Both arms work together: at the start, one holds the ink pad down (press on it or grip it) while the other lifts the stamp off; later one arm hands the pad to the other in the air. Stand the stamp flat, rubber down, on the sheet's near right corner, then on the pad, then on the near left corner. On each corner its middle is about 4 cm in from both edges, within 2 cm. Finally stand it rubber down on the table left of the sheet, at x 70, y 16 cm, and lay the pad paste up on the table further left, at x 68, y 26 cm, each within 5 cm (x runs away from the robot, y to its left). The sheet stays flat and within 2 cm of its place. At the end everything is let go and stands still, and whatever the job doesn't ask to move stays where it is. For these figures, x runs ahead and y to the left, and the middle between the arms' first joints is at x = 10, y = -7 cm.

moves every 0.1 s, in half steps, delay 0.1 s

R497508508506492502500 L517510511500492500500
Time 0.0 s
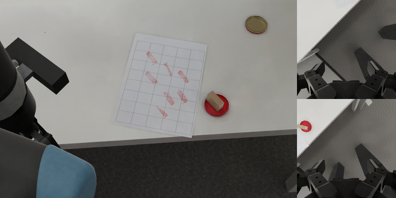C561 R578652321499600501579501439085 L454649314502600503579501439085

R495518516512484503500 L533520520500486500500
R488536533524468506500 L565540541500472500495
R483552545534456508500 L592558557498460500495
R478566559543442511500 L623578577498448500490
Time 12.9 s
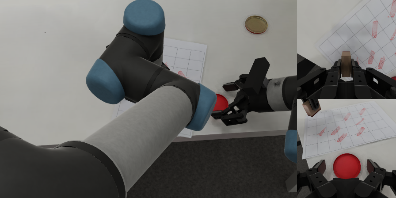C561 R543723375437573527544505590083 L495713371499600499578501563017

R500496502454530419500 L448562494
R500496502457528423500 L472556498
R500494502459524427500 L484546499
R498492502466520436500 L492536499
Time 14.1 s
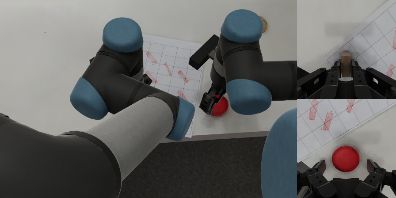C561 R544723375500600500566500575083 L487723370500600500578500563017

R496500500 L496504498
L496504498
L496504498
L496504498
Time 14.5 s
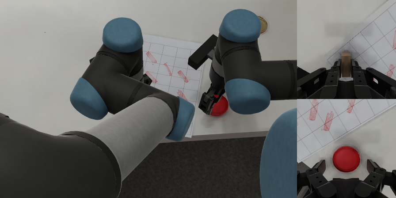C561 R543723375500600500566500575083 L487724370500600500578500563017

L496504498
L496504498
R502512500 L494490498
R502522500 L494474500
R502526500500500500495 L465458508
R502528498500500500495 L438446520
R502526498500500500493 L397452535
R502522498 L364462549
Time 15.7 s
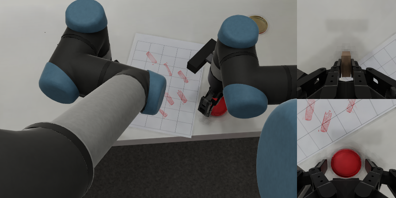C561 R543727375500600501565500576076 L468717376500600499578501563017

R502504496498500500474 L403522533
R504502498 L434536521
R504502498500500500485 L461538513
R502496496500500500492 L477534508
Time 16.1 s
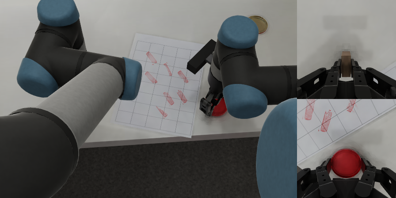C561 R543727375500600500565500576059 L455719380500600499578501563017

R502496498500500500492 L488528505
R502496498500500500492 L494522504
R502496498 L496516502
R502496498 L496510500
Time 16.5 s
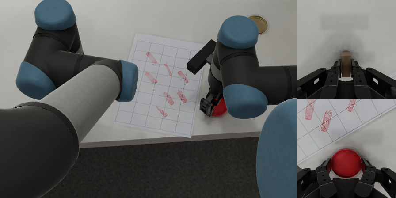C561 R543727375500600500565500576059 L453723381500600500578500563017

R502496498 L496506500
R502496498 L496504500
R502498500 L496504498
R502498500 L496504498
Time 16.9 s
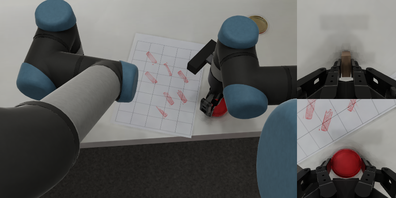C561 R543727375500600500565500576059 L453723381500600500578500563017

L496504498
L496504498
L496504498
L496504498
R500486500 L496504498500500500525
R500470500 L496504498500500500525
R494436502 L496486498500500500528
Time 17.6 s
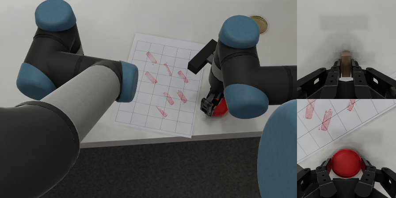C561 R544727375500600500565500576059 L453723382500600500578500563017

R490406505 L496468498500500500528
R452386521494500504490 L504430496508508501526
R420376532489500509490 L512394499516516499511
R376392548483500513490 L528388500536534499512
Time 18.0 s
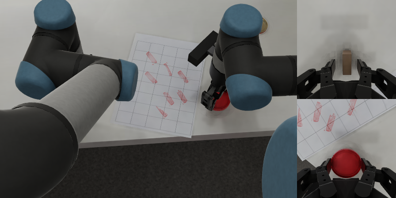C561 R542718375499600499565501576059 L453721381500600500578500562044

R344410559481500517490 L542394499550548497511
R329430562479500519490 L552414498562560498511
R323446564479500519490 L558430496570566499510
R334458559479500519490 L562442496574570499510
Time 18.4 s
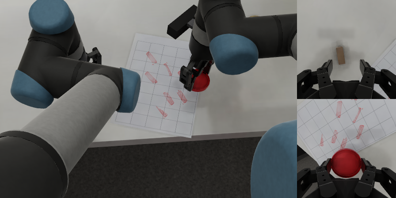C561 R526706382493599492565511575059 L458709381502598517588490547056

R346466553481500517490 L565448494576570499509
R369472545483500515490 L567450493578572497510
R387478540485500513490 L569452493578572497509
R410484530487500509490 L569452491578572497509
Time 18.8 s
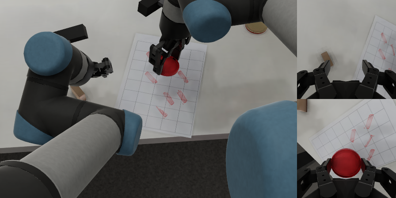C561 R508701389486598484564521574059 L465704381512589544597479515065

R430490523491500507490 L569452491578572497509
R451494515494500504490 L569456489578572499510
R469498510 L569456487578572499508
R480502505 L565460486574570499509
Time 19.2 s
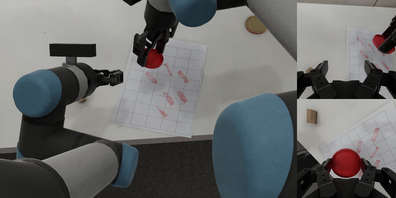C561 R500699392482596480564527573059 L474699381530571564595479479073

R488504503 L561462486570566499508
R490504501 L553466486562558498506
R492504499 L545470487556550500506
R494504500 L535476490544540499500
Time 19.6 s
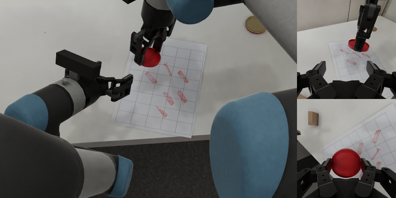C561 R498698392482596480564527572059 L481694380549551571585489449081

R496504500 L527480492536532501500
L518486495524522500500
L510490497516514499500
L504494498508506499500
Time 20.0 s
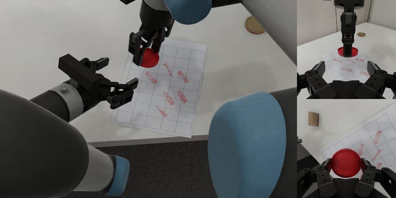C561 R498699392482596479563527572059 L485692379559540570577498436084

L500496500
L500496500
L498496500
hold
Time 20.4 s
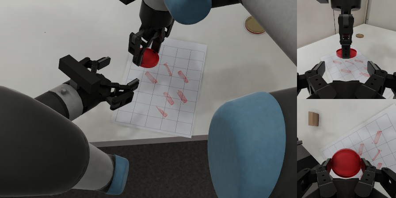C561 R498699392482596479563527572059 L486692378561538570576499435084

hold
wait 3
L511504511
L522508524
L543518545
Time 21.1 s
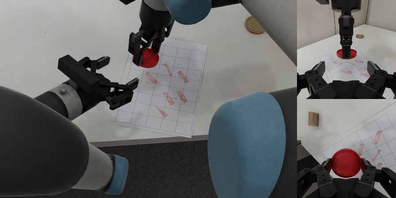C561 R498699392482596479563527572059 L486692379561537570576499435084

L560526564
L565532571
L567536573
L556532560
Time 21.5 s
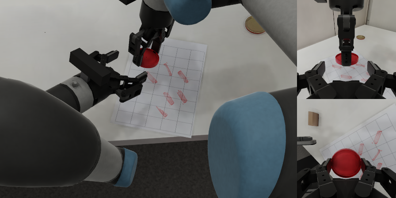C561 R498699392482596479563527572059 L491694385561537570576499435084

L547530549
L536524537500500500493
L528518526500500500493
L519514517500500500493
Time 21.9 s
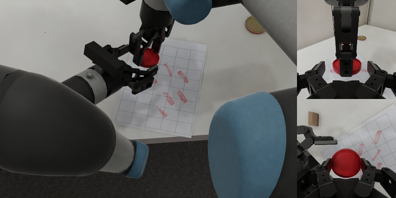C561 R498699392482596479563527572059 L497697392561537570576499435084

L513510511
L508506507500500502472
L506504502500500502473
L504504502500500502473
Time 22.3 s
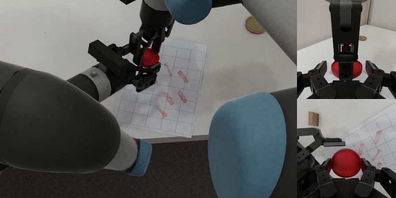C561 R498699392482596479563527572059 L498698393561537570576499435077

L504504500500502500473
L502502500500502500486
L500502500500500500492
L500502500500500500492
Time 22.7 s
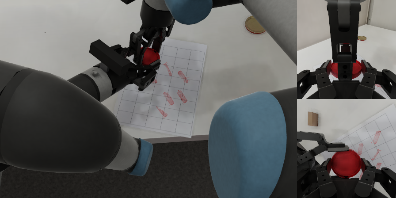C561 R498699393482596480564527572059 L499698393561537570576500434058

L498502500498500500492
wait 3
R496500498
R496500498500498502514
R496500498500498502509
R496500498500498502509
R496500498500498500509
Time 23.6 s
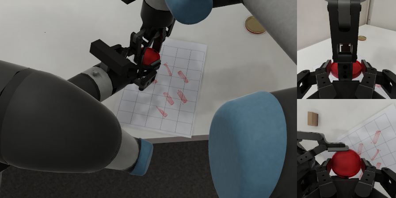C561 R498699393482596480563527572060 L499698394561537570575500434059

R500486502500500500505
R506472506
R513442515
R520414523
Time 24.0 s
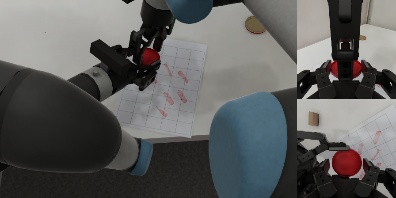C561 R498698393482596479563527573068 L499698394561538570575499434059

R552396526
R582386526
R615404516500500500510 L482500495502498500490
R640422508500500500510 L465504490502494500490
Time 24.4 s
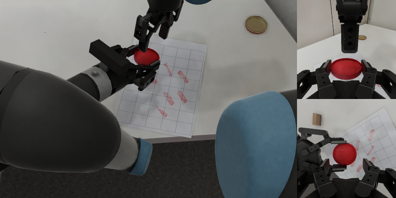C561 R503687395482596479563528573068 L499699393561538570576499434059

R642444500500500500514 L427508481504488498490
R641458496500500500514 L396512475506482498490
R623470492500500500510 L360518466508476497490
R607478491500500500507 L334522458508472497490
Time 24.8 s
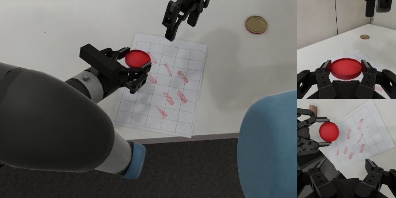C561 R519679396482596480563528573079 L491699392558536573578500438059

R585484492500500500505 L317526453508470497490
R567490493 L307528450508468495490
R544494495 L301528450508468495490
R528498496 L299528448508468495490
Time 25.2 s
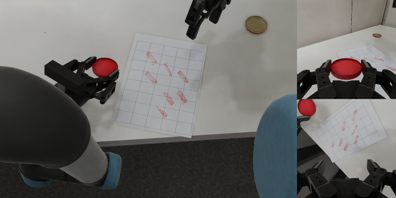C561 R530677395481596480562527573084 L470701387550533581585500448059

R516500497 L299530448508466495490
R510500499 L301532448508466497490
R506500498 L321552451508470497490
R504502500 L341570457506474496490
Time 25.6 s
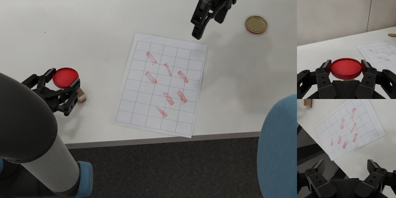C561 R532676395481596480562527573085 L446705381539529588592500460059

L386590468504482498490
L425602479504488498490
L459596489502494500490
L480588495
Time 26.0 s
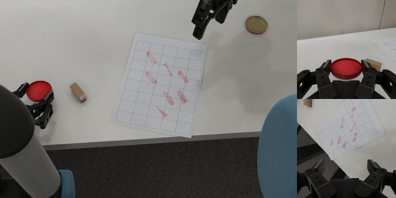C561 R533676395482596480563527573085 L431714377531526591595500468059

L492568497
L496554498
L498540500
L500532500
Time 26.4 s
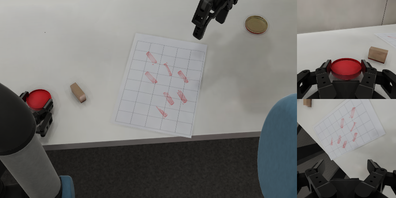C561 R533676395482596480563527573085 L429723376530526592595500469058

L500522500
L500514500
L500510500
L500508500
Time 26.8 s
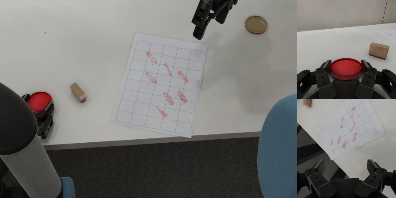C561 R533677395482596479563528573085 L429725376530526592595500469058

L500506500
L500506500
L500506500
L500506500
L500506500500500500520
L500506500500500500520
